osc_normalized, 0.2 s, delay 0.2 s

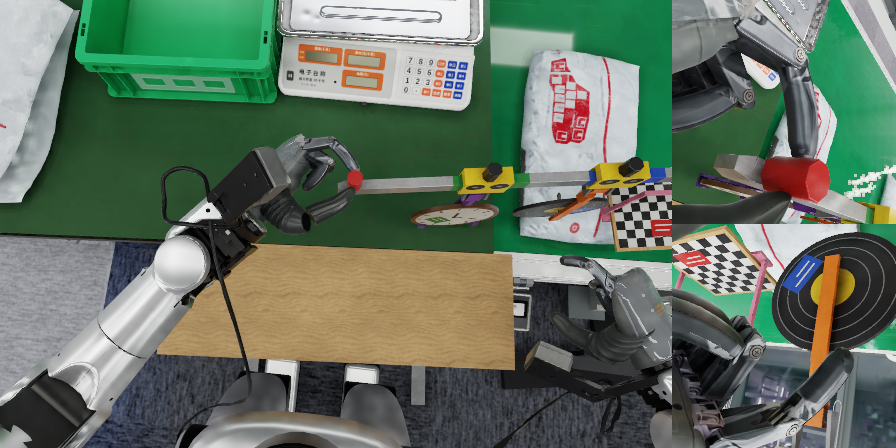R 296 -312 205, 39 37 -84, 90 2 43, 66, tips 76 114 123, 70 163 133, 26 100 80, 22 99 84, 8 124 87. L 383 -27 318, -5 -100 1, -100 5 -2, 15, tips 38 -137 104, 22 -134 144, -11 -109 87, -17 -112 85, -26 -133 88. Camera 209 -22 908, 20 2 -98, 9 -100 0

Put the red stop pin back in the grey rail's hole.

[0.000, 0.000, 0.000, 0.000, 0.000, 0.000, -0.36, 0.000, 0.000, 0.000, 0.000, 0.000, 0.000, 0.000, 0.000, 0.000, 0.000, 0.000, 0.000, 0.000, 0.000, 0.000, 0.003, -0.001, 0.003, 0.000, 0.000, 0.000, 0.60, 0.000, 0.000, 0.000, 0.000, 0.000, 0.000, 0.000, 0.000, 0.000, 0.000, 0.000, 0.000, 0.000, 0.000, 0.000]
